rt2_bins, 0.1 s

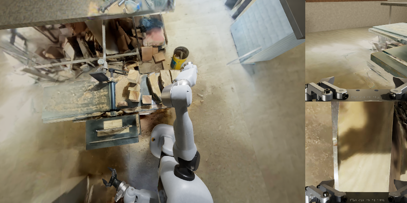R 48 -781 108, 3 -8 -100, 94 34 0, 102. L 538 209 99, 94 -17 -29, -18 -98 0, 102. Camera 233 -394 968, 3 -15 -99, -97 -22 0

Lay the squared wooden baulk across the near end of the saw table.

0 128 128 125 128 128 128 0 128 128 128 128 128 128 0
